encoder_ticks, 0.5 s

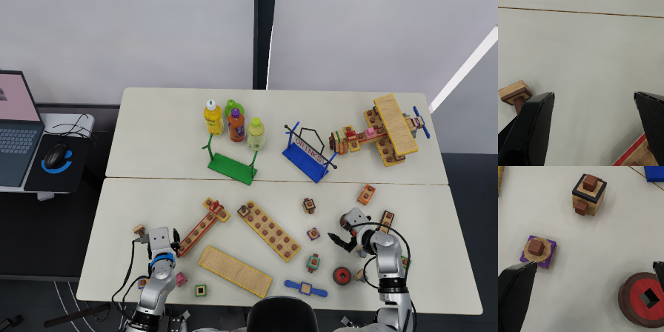R joints -26 -47 2 6 16 36 55, 326 -205 78, 54 53 -65, 70 -71 -1, 81. L joints 10 60 18 -26 -71 36 29, 287 313 111, 82 23 -53, 20 -97 -10, 53. Camera 41 49 1048, 44 2 -90, 2 -100 -2
1750,1514,2071,2112,2226,2461,2679,81,2166,2735,2248,1748,1241,2457,2380,53

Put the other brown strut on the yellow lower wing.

1750,1514,2071,2112,2226,2461,2679,81,2168,2598,2211,1887,1407,2278,2360,53
